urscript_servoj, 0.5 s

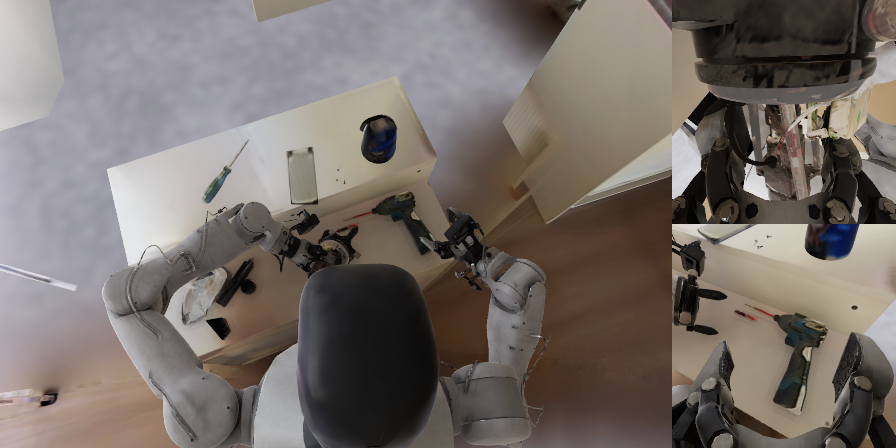R joints -96 -69 115 -125 -37 -45 54, 404 -239 209, 71 64 -29, 67 -74 3, 94. L joints 9 -49 12 -86 -63 6 -59, 324 29 122, -37 -79 -49, 15 -57 81, 63. Camera 70 16 1243, 32 -1 -95, -4 -100 -1
servoj([-1.6799, -1.1999, 2.0041, -2.1813, -0.6419, -0.7781, 0.9482]) # right
rq_move(56) # right
servoj([0.1507, -0.8592, 0.2076, -1.4967, -1.1027, 0.1092, -1.0342]) # left
rq_move(122) # left

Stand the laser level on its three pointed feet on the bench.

servoj([-1.6877, -1.0740, 1.8314, -2.1328, -0.6303, -0.8537, 0.8548]) # right
rq_move(58) # right
servoj([0.2255, -0.8071, 0.1135, -1.5402, -1.3655, 0.3663, -0.9520]) # left
rq_move(210) # left
